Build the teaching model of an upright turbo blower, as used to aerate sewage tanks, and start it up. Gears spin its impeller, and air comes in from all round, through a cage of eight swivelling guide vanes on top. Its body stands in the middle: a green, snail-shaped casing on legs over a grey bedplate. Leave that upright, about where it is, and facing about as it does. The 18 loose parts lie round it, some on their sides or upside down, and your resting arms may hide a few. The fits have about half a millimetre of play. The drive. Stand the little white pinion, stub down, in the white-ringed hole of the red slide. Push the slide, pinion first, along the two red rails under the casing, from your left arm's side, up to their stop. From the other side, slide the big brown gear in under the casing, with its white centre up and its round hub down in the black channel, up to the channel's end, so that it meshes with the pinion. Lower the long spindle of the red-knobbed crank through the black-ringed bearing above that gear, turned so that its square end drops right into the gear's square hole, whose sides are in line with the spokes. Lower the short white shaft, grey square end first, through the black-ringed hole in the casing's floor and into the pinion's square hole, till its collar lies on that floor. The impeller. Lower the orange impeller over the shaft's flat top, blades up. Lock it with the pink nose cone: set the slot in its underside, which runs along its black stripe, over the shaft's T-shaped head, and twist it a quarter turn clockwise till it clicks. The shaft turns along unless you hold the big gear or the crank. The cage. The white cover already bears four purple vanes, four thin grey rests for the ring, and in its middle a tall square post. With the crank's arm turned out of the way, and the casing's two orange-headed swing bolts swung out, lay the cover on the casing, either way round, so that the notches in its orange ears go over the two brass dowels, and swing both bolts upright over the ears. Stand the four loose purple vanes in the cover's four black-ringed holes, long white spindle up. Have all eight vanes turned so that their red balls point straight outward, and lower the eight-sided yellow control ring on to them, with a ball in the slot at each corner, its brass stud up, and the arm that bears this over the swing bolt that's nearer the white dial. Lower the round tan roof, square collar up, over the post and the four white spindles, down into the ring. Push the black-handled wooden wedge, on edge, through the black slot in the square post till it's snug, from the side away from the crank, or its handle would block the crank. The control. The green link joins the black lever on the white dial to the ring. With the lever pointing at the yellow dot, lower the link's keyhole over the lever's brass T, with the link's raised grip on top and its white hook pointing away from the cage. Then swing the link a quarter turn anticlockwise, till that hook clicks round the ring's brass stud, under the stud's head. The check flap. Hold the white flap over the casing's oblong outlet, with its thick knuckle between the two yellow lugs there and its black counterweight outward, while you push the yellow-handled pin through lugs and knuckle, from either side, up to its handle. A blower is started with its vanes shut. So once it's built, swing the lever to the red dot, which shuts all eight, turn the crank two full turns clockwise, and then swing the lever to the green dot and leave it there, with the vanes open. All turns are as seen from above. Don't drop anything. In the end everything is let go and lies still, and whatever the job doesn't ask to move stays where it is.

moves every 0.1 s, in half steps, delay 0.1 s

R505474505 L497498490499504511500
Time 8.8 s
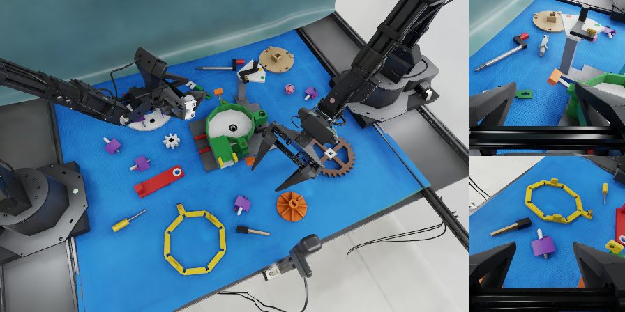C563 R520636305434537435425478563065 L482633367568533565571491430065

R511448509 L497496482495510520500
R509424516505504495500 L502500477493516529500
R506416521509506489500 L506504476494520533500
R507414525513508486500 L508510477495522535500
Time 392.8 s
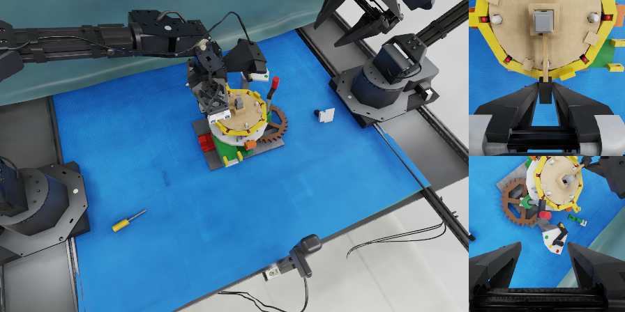C563 R549588362445582482417450525052 L492628341507600503535500407013

L503498503
L503498503
L503498503
L503498503
L503498503
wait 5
L503498503
L501498504
L501498504
L501500504
L501500504
L502500506
L500500506
L500500506
L499500504
L499500504502500499490
L499500504
hold
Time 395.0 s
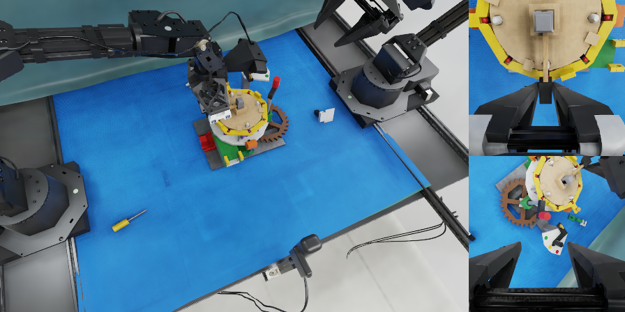C563 R549588362445582482417450525052 L493628342508600504535501406013

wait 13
L499498502
L497498503
L497500503
hold
hold
hold
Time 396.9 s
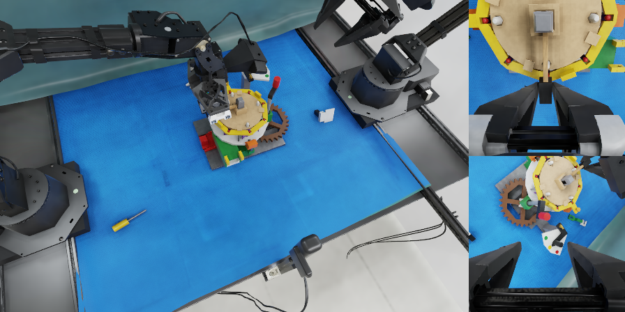C563 R549588362445582482417450525052 L493628342509600504535501406013

hold
L496502499
L496502499
L496502499
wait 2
L502500499499500504490
L504500501
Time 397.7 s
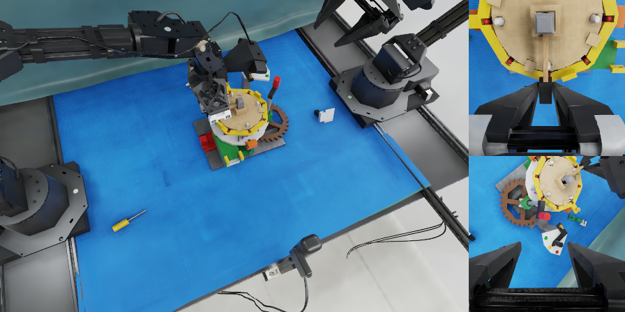C563 R549588362445582482417450525052 L493628342508600505535501406013

L511498503499498504490
L516502500
L516504498
L514506496
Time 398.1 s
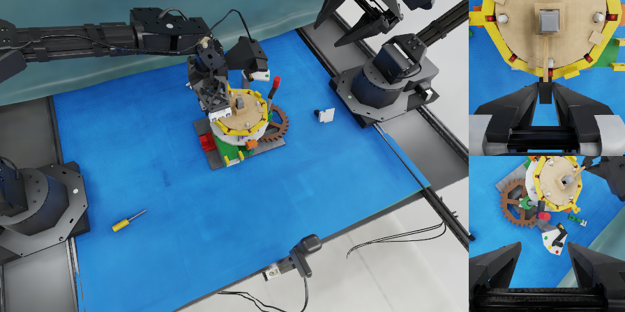C563 R549588362445582482417450525052 L492627343506600504536502407013

L514506496
L515506496
L515506496
L512504499
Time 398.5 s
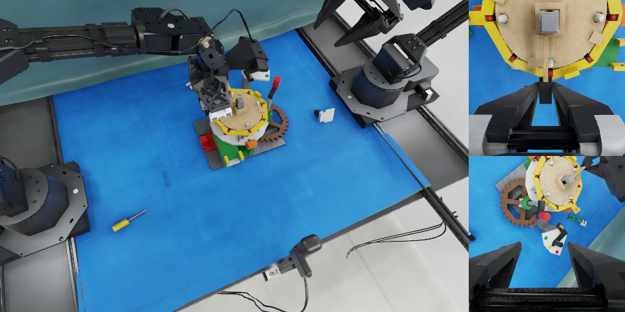C563 R549588362445582482417450525052 L492627343505600504536502407013

L512504499
L512504499
L512504499
L512504499
L512504499
L512504499
L512504499
L512504499
L512502497
L512502497
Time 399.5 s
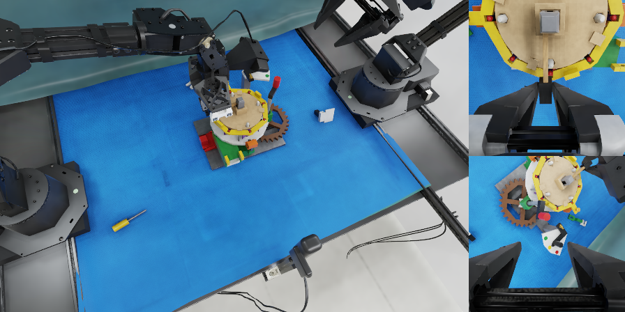C563 R549588362445582482417450525052 L493628343505600504536502407013

L512502497
R503468497499500502500 L505500496
R508442498497500503500 L501500496
R507438496 L499500496
R489444476489498505500 L496500495500500500490
R473448455479496508500 L494498493
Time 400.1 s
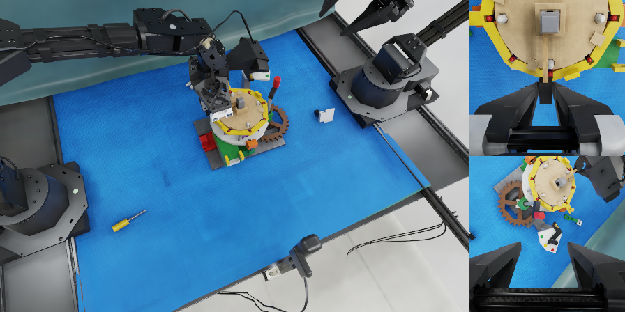C563 R549580362444581481418449526052 L493628343505600504536502407013

R465448441475496509500 L490498492
R459454434472496510500 L483496490499500502490
R457462427470494510500 L477492485499500504490
R460470430469496508500 L476494482498500507490
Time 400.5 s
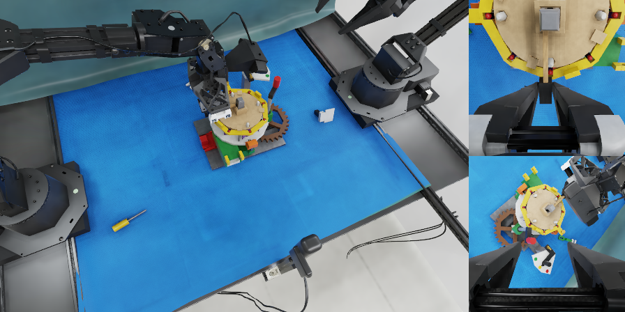C563 R543573353441575469419450532052 L491628342504600504536502407013

R461472428467496509500 L474492480498500507490
R462476423465496508500 L473494478498500507490
R467476432469496507500 L476494480500500506490
R471480431466496505500 L483496484
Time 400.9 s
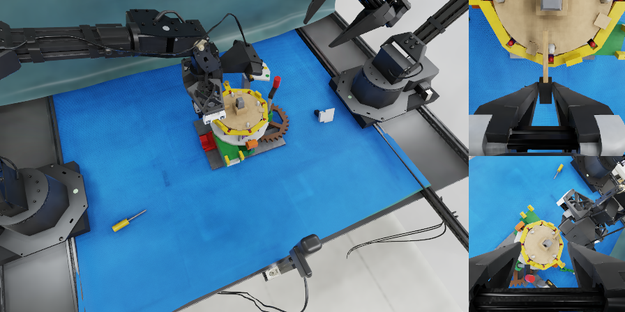C563 R536570341440565455420454539052 L488628341501600503538503407013

R469480426460498505500 L492496486
R478482442468498505500 L494496487
R482494441467500501500 L497496488
R481502437462502498500 L497496488
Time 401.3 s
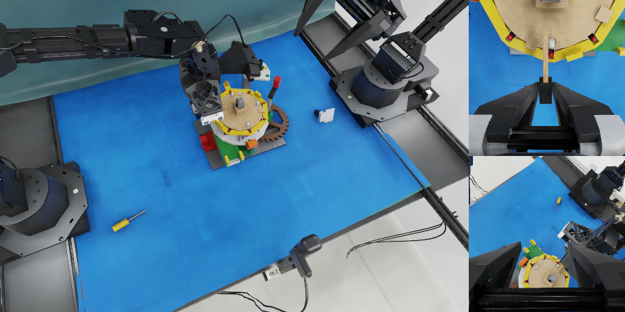C563 R531567331438553442421460547052 L487628341500600503538503408013

R481512432456504498496 L497496488
R483514438455508496500 L498498492
R487530452458514491494 L496500495
R490540463459516488500
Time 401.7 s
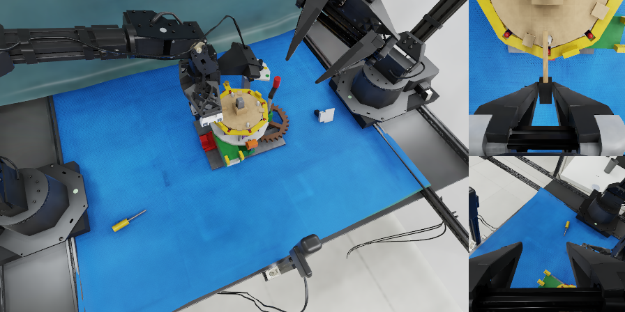C563 R527569321437539433423475558049 L486627339500600503537503407013

R496562485467522486495
R499574502471528483500
R502558506482520488500
R506558515491518488500
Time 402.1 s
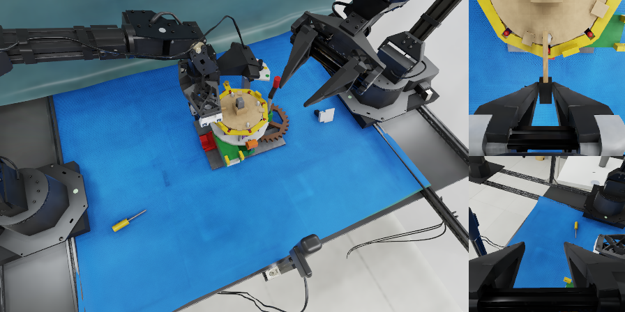C563 R525579319431531435430494571044 L486627339500600503537503407013

R511566524494520485500
R514576527495522483500
R519578530500520484494
R522578535504520484494
